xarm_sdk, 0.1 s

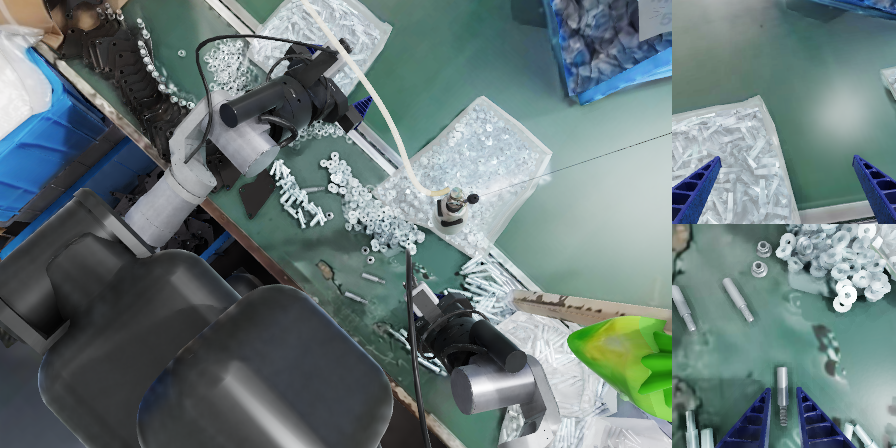R 242 -126 19, 6 54 -84, 100 -10 0, 21. L 439 231 113, 81 -10 -58, -13 -99 -1, 103. Camera 184 7 1171, 5 6 -100, 69 -72 -1
right.set_servo_cartesian([242.3, -126.3, 18.9, 179.8, -32.9, 84.4])
right.set_gripper_position(174)
left.set_servo_cartesian([438.7, 230.9, 113.1, -178.6, -54.8, -8.9])
left.set_gripper_position(850)

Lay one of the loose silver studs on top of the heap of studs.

right.set_servo_cartesian([241.8, -126.1, 12.0, 179.8, -32.8, 84.4])
right.set_gripper_position(160)
